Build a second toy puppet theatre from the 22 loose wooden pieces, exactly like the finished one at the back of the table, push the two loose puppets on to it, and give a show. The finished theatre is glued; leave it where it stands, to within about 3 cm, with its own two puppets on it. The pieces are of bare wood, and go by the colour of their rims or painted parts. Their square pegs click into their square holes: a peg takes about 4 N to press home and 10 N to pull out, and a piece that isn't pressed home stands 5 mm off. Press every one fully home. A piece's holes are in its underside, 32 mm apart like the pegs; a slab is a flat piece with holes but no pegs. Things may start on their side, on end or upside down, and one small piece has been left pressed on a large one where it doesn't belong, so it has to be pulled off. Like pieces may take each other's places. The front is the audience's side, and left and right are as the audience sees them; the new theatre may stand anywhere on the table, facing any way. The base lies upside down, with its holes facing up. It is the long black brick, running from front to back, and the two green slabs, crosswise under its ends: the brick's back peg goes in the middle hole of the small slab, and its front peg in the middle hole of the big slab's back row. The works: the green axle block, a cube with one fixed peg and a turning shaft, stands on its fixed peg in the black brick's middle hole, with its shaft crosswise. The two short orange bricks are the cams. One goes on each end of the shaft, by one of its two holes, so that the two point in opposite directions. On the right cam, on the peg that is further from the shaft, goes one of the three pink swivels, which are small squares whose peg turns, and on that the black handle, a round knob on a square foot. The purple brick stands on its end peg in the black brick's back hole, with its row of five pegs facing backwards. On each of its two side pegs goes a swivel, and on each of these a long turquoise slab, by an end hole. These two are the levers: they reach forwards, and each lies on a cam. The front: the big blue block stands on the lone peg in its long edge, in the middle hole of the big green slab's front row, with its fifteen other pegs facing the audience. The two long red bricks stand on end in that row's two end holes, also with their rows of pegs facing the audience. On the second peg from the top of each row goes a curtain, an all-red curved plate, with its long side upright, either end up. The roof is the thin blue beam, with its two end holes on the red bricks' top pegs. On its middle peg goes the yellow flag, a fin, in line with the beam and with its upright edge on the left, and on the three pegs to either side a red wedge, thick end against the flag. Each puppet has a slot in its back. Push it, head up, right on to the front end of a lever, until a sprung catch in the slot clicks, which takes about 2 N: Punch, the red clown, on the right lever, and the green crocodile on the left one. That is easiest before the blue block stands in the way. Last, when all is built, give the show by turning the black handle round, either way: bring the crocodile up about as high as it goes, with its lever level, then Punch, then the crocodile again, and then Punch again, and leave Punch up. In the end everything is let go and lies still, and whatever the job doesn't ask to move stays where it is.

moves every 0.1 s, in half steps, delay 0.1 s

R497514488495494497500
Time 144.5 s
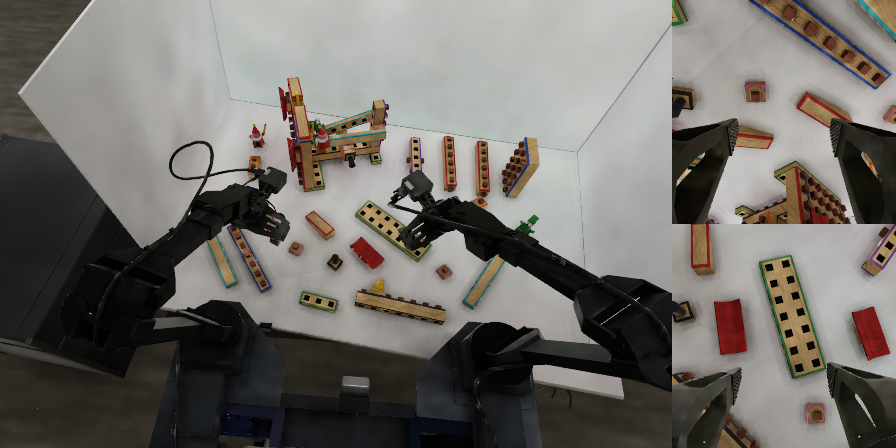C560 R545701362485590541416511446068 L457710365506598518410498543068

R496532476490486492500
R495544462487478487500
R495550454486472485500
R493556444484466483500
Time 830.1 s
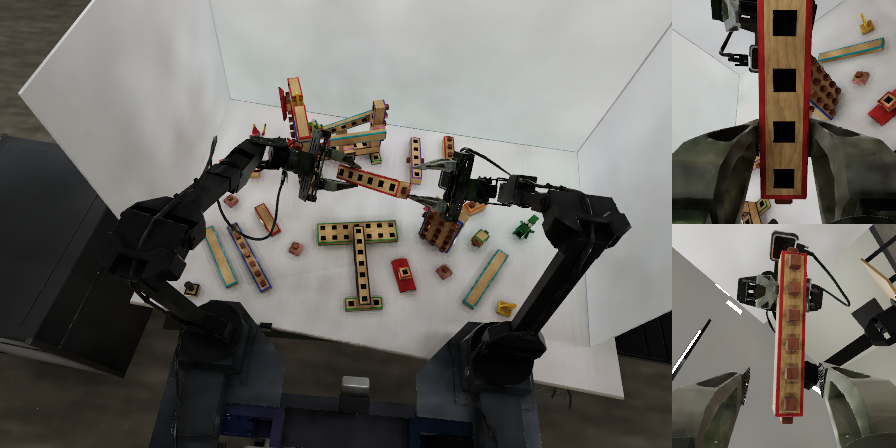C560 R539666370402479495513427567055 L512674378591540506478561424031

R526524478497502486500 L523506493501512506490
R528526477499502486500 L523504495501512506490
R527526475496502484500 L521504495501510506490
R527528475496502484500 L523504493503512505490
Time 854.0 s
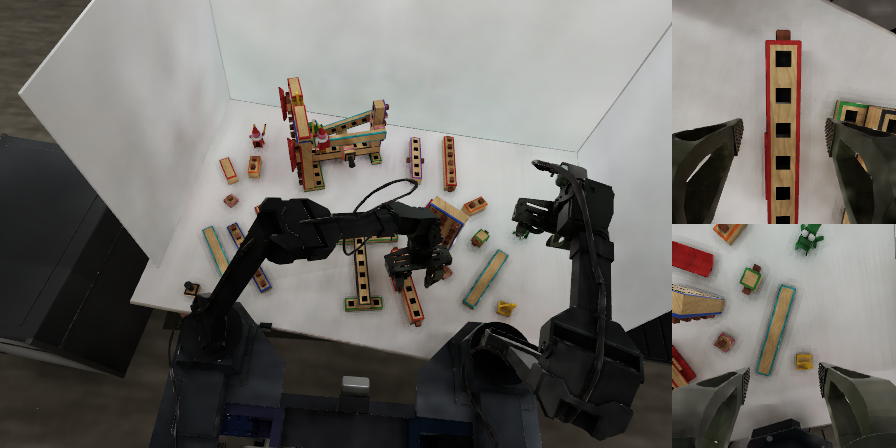C560 R603686347506599515407500537055 L545727335504596472402498479061

R504504501 L505484495505500495500
R504504501 L507488494505502495500
R504504501 L507490494505502495500
R504504501 L509488496505502497500
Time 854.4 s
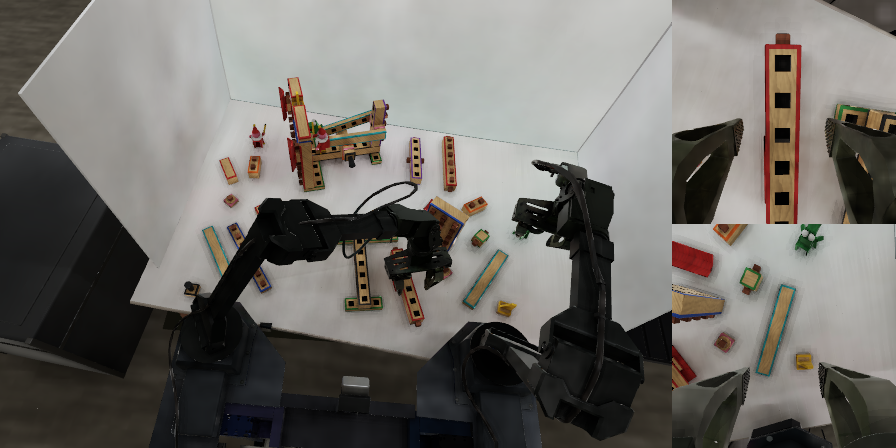C560 R603686347506599515407500537055 L545727334505596472402498478061

R504504501 L505492497
R505504503 L505496495
R504504501 L505496497
R504506499 L504500493
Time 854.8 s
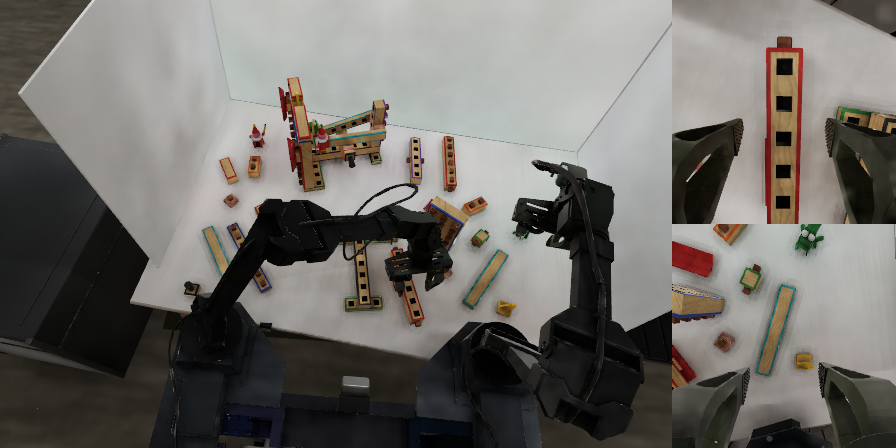C560 R603686347506599515407500537055 L545728334505596473402499478061

R504504501 L503502493
R504504501 L503504493
R504504501 L500506492
R504504501 L501500494
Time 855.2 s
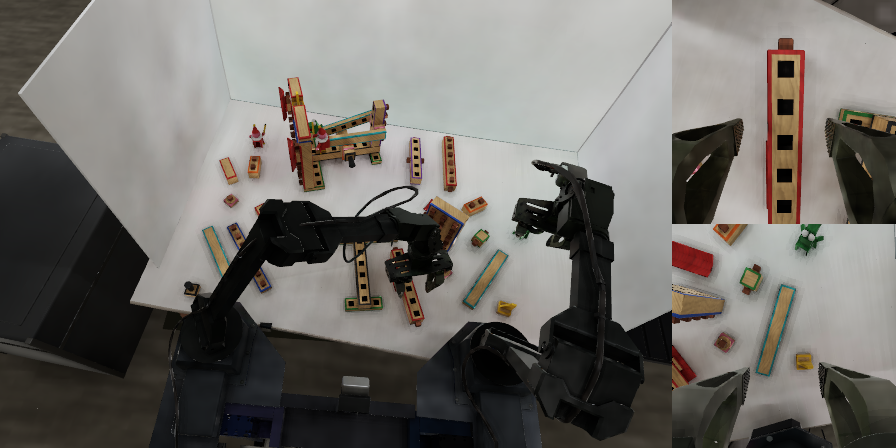C560 R603686347506599515407500537055 L545729333506596473402500478061

R504502501 L501500496
R506502501 L501496498
R504504501 L503494497
R504504501 L503496497
R505502503 L503496497
R504504501 L501496496
R504504501 L503494497
R502504501 L503494497
R504504501 L503494495
R504504501 L503494497
R502504501 L504494499
R505502503 L504494499
R504504501 L501496496
R504504501 L503494497
R504504501 L503496497
R504504501 L504494499
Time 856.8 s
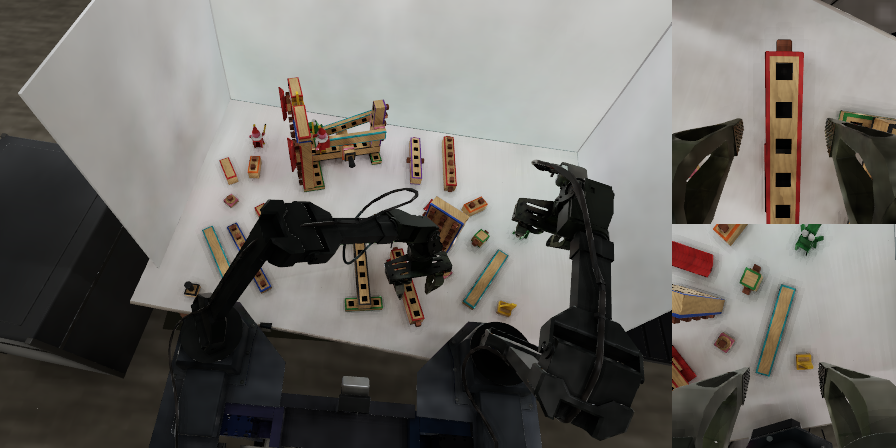C560 R603686347506599515407500537055 L545730332505596473402499478061

R504502501 L502496500
R504506501 L502494501
R502504501 L502494500
R504504501 L502494501
R504502501 L502494501
R505504503 L501494498
R505504503 L502494501
R504504501 L502496500
R504502501 L499502496
R505504503 L499510494
R504504501 L499510494500502498500
